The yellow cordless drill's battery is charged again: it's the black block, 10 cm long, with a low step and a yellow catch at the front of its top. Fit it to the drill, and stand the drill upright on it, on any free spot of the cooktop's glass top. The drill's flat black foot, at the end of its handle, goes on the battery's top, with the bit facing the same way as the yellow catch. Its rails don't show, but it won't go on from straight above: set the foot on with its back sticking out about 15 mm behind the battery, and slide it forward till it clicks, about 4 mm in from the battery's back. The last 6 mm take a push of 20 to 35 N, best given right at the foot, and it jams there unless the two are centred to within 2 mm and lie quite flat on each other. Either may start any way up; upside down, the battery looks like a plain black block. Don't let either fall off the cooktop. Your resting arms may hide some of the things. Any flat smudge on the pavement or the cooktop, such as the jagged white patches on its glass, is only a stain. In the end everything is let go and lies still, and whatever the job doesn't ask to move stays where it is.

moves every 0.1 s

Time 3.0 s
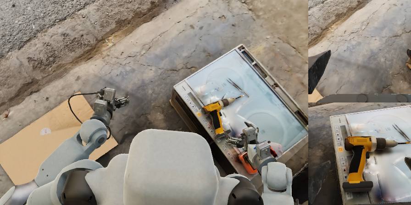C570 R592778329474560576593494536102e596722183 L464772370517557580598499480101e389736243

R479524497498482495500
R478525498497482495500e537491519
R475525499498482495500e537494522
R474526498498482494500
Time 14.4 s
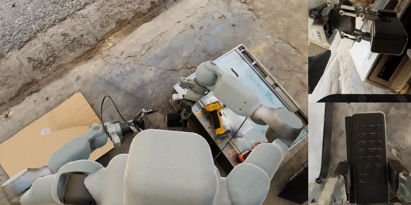C570 R534802338465582454495548588041e619720309 L515789339594512533508584446101e389739257

R509484503 L511502498502502501500e501502510
R504486501499498499490 L509502498e499500511
R503488500e502482508 L507503498501502501500
R502490502e503479509 L506502498
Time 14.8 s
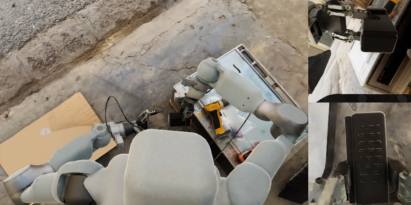C570 R536798338467581452494549587041e620714311 L518790339594513531506585448101e390740260

R505491503 L506501499502501500500
R503491502500499499490 L506501498
R500490500 L505501499e499498509
R500491501e501480508 L505501500501501501500e497497511
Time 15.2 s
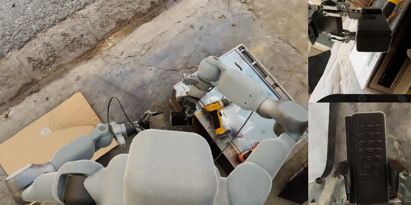C570 R538796338468581451495550587041e621710312 L521790338594512531506586449101e390740261

R499493501e501481507 L503501499
R502495502
R499496501
R498496500
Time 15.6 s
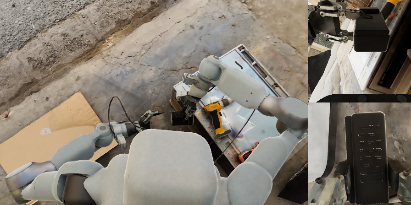C570 R538795338469582451495550587041e621706314 L521791338595512530505586449101e390740263

R498496501
R498497501
R499498501
R499498500
hold
